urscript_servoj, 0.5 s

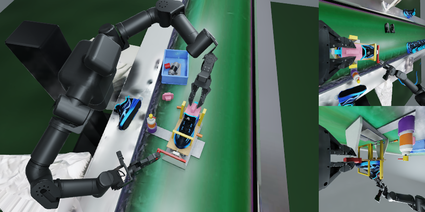R joints 33 -62 11 -106 55 -15 -38, 354 -215 171, 72 69 0, -1 0 100, 20. L joints 69 141 74 -91 56 25 -61, 491 39 337, -12 -58 -80, -98 20 0, 32. Camera 441 -513 1197, -13 50 -86, 97 24 -1
servoj([0.5711, -1.0832, 0.1905, -1.8516, 0.9664, -0.2568, -0.6690]) # right
rq_move(208) # right
servoj([1.2119, 2.4606, 1.2884, -1.5800, 0.9754, 0.4434, -1.0672]) # left
rq_move(180) # left

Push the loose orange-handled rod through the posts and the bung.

rq_move(255) # right
servoj([1.0814, 2.2175, 1.2841, -1.8253, 1.1408, 0.7883, -0.8764]) # left
rq_move(161) # left
